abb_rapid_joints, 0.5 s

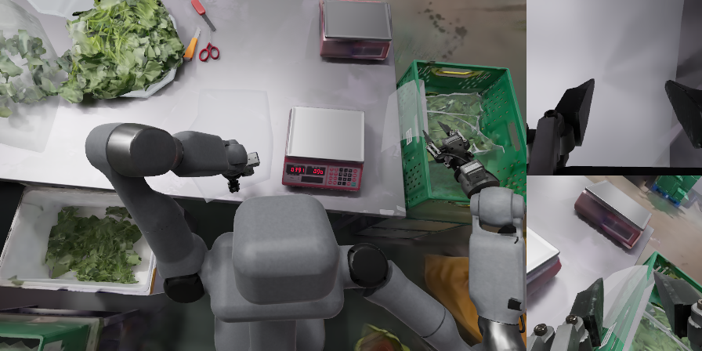R joints -151 43 136 122 54 -18 -33, 389 -499 308, 92 8 -39, 31 -76 57, 44. L joints 96 82 -56 -125 -111 32 7, 333 137 20, 8 9 -99, -96 -24 -10, 58. Camera -13 37 1075, 33 -2 -94, -4 -100 1
T_ROB_R: MoveAbsJ [-150.8,42.8,135.9,122.2,53.9,-17.7,-33.0], vmax, fine, tool0;
T_ROB_R: g_MoveTo 44.3;
T_ROB_L: MoveAbsJ [95.7,82.1,-56.5,-125.0,-110.8,31.6,6.8], vmax, fine, tool0;
T_ROB_L: g_MoveTo 58.1;

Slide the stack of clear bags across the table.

T_ROB_R: g_MoveTo 45.0;
T_ROB_L: MoveAbsJ [95.0,82.2,-56.8,-125.6,-111.9,32.0,6.7], vmax, fine, tool0;
T_ROB_L: g_MoveTo 59.9;
